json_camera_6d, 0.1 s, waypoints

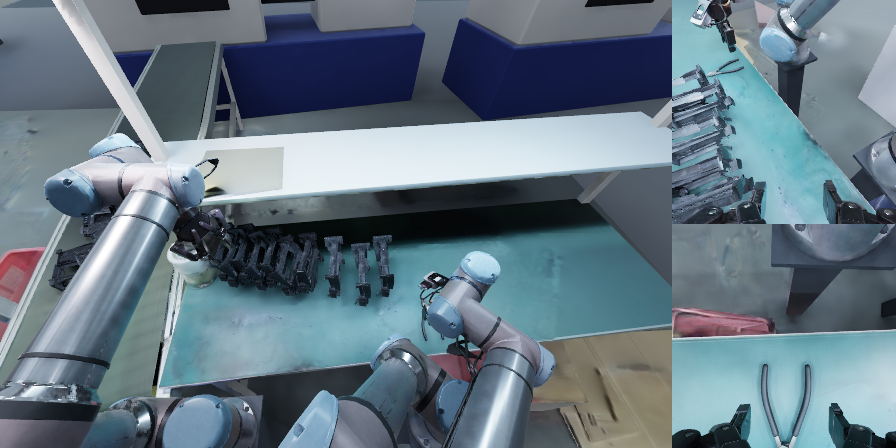R 318 292 824, 1 64 77, -100 4 -3, 66. L -284 75 673, 51 73 46, -46 68 -57, 49. Camera 926, 0 -64 -77
{"right": {"position": [0.318, 0.292, 0.824], "rotation": [0.054, 0.765, -0.642, -0.999, 0.045, -0.030], "gripper": 0.066}, "left": {"position": [-0.284, 0.075, 0.673], "rotation": [0.724, -0.079, -0.685, -0.462, 0.681, -0.568], "gripper": 0.049}}

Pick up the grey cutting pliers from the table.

{"right": {"position": [0.320, 0.321, 0.859], "rotation": [0.053, 0.764, -0.643, -0.999, 0.041, -0.033], "gripper": 0.088}, "left": {"position": [-0.284, 0.075, 0.672], "rotation": [0.728, -0.076, -0.681, -0.461, 0.680, -0.569], "gripper": 0.049}}
